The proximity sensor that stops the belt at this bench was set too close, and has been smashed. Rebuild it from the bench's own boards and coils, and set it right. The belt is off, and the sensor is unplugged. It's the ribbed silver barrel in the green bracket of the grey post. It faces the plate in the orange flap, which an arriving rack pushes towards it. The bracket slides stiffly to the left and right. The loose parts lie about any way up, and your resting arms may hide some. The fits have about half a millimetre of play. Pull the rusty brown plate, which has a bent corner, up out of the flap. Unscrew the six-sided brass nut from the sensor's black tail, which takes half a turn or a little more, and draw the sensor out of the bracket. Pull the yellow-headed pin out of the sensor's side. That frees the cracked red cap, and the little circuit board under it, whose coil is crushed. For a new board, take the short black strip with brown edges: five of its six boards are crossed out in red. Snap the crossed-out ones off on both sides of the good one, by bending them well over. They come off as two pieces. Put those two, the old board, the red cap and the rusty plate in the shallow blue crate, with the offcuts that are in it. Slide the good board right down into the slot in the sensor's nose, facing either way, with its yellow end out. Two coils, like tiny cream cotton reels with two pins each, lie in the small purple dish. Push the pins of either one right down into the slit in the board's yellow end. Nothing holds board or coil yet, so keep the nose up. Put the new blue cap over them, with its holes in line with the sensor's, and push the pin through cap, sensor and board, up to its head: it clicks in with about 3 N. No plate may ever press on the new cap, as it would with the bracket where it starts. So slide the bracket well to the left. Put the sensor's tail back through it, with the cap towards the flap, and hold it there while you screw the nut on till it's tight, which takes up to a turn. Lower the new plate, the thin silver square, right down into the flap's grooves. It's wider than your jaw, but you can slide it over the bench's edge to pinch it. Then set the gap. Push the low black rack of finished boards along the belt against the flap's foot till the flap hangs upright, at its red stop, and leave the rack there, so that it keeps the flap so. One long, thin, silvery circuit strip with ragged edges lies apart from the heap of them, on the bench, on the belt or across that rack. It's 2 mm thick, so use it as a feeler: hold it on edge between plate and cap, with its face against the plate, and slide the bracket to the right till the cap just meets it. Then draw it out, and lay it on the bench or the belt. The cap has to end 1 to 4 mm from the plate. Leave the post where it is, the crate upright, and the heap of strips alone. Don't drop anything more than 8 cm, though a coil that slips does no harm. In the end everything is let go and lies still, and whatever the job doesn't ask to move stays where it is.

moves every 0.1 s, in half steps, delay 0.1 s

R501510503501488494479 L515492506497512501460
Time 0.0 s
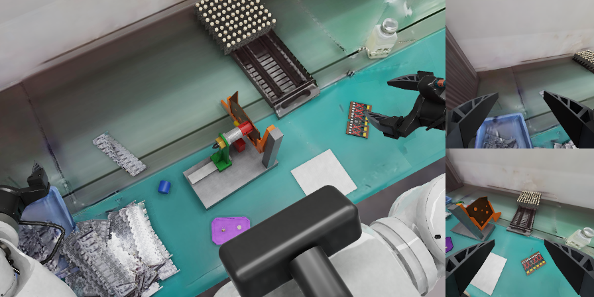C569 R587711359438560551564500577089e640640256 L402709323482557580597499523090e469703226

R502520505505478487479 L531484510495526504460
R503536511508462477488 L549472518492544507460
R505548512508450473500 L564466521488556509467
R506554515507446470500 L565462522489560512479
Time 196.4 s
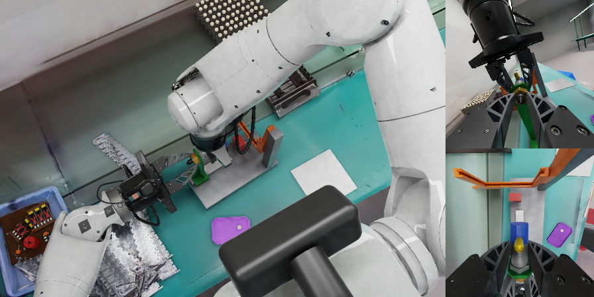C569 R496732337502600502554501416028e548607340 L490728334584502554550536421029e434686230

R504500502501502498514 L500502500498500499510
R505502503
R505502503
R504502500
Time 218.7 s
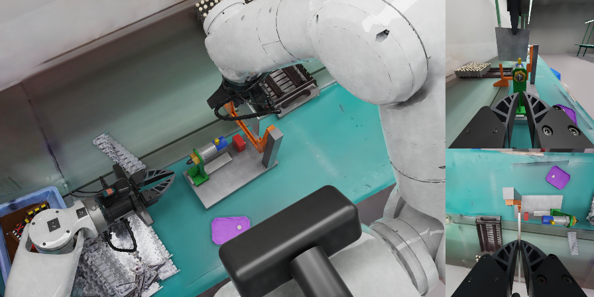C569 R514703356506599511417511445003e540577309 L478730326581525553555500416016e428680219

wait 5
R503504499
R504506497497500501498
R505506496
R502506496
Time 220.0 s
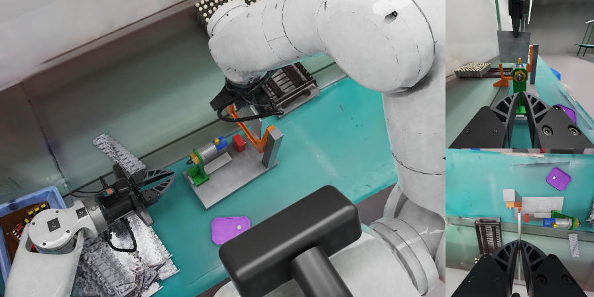C569 R515705356506599509417510445003e542577312 L478730326581525553555500416016e428680219

R498506499
R500504500
R501504498
R501506498
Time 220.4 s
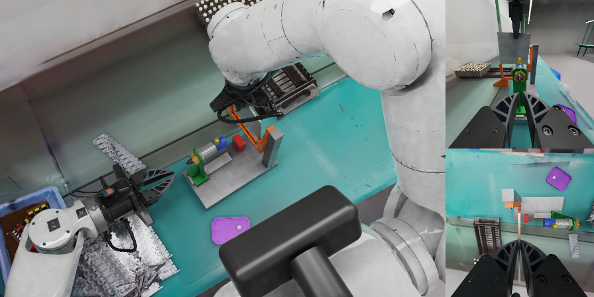C569 R515706356506599510417510445003e542578313 L478730326581525553555500416016e428680219

R501506498498500499498
R500506500496502498498
R499506502
R499506502496500498498
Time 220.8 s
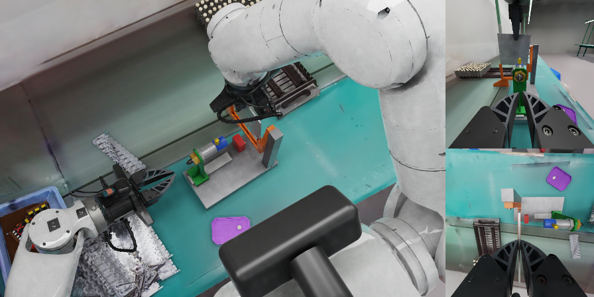C569 R515708356507599508417510445003e541579314 L478730326581525553555500416016e428680219

R499506502495500497498
R498508504
R499508502496500498498
R499506502
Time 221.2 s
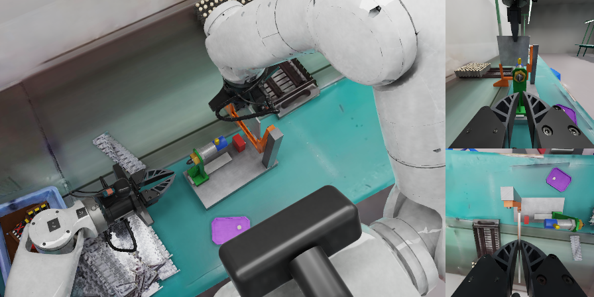C569 R515709357508599506417510445003e541581315 L478730326581525553555500416016e428680219

R500508500
R500508500
R500508500
R500508500
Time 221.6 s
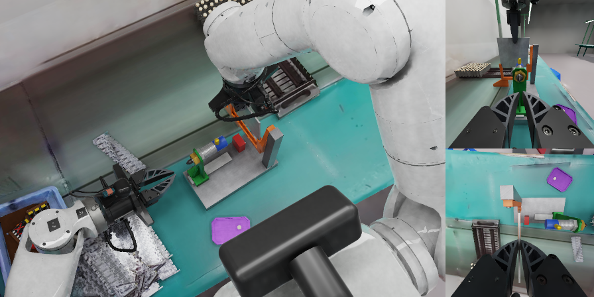C569 R515711357509599506417510445003e540582316 L478730326581525553555500416016e428680219

R500508500
R500508500
R500508500
R500508500
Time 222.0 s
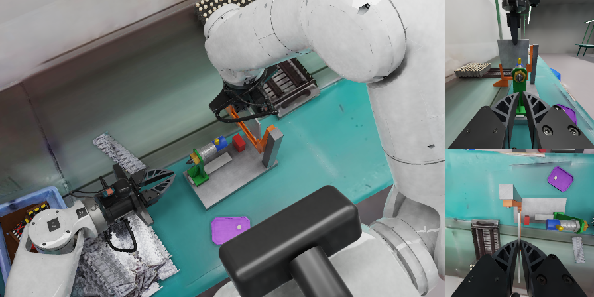C569 R515712357509599506417510445003e540583317 L478730326581525553555500416016e428680219

R500508500
R500508500
R500508500
R500508500
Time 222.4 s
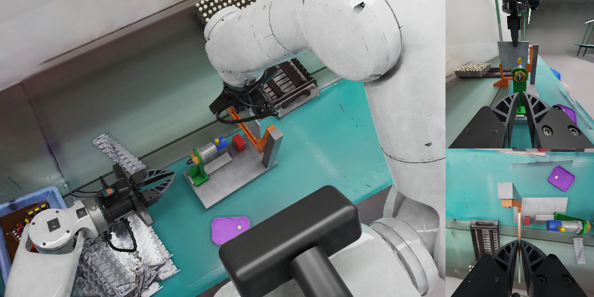C569 R516713357509599505417510445003e539583318 L478730326581525553555500416016e428680219

R500506500
R500506500
R500508500
R500510500e503508511
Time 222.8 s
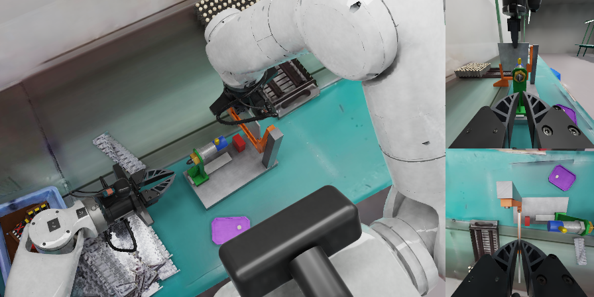C569 R516715357509599505417510445003e539584319 L478730326581525553555500416016e428680219

R500508500
R500506500
R500508500
R500508500
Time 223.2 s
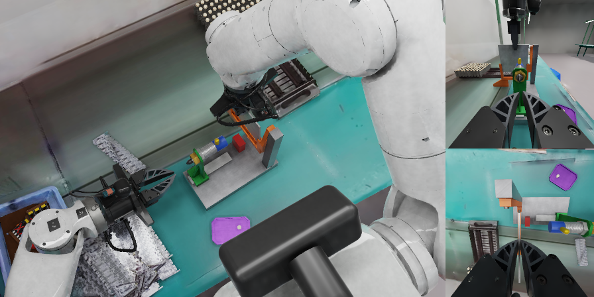C569 R516717357509599505417510445003e539585320 L478730326581525553555500416016e428680219

R500508500
R500508500
R500508500
R500508500
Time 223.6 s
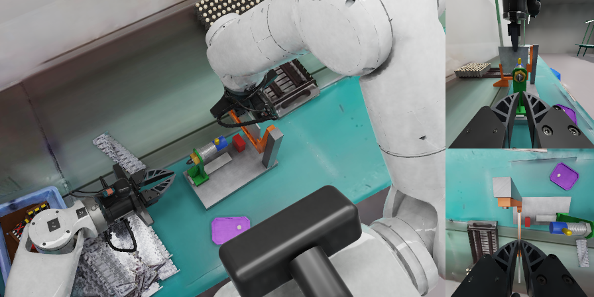C569 R516718357509599505417510445003e539586321 L478730326581525553555500416016e428680219

R500508500
R500508500
R499508502
R500506500
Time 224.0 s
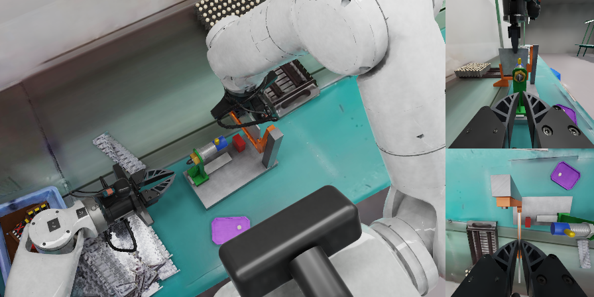C569 R516720357509599505417510445003e538587322 L478730326581525553555500416016e428680219

R500506500
R500508500
R500510500
R499508502
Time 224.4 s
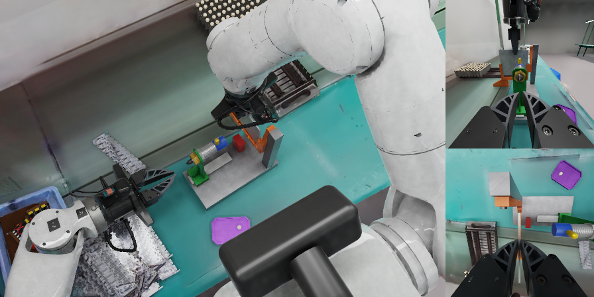C569 R516721357509599505417510445003e538588322 L478730326581525553555500416016e428680219

R499506502
R500506500
R500508500
R500508500
